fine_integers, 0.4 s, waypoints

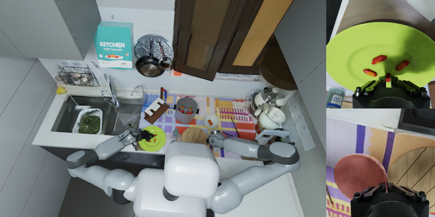R 436 -313 89, 38 -16 -91, -19 95 -24, 6. L 460 142 14, 37 -52 -77, 82 57 0, 12. Camera -89 42 1349, 52 3 -85, 9 -100 2
43562,-31330,8861,-3284,27428,-2899,618,46024,14164,1397,11562,22094,-4144,1215

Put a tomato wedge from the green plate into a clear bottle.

44437,-35963,8842,-337,27690,-3444,0,45816,14160,1215,11582,22132,-4159,160
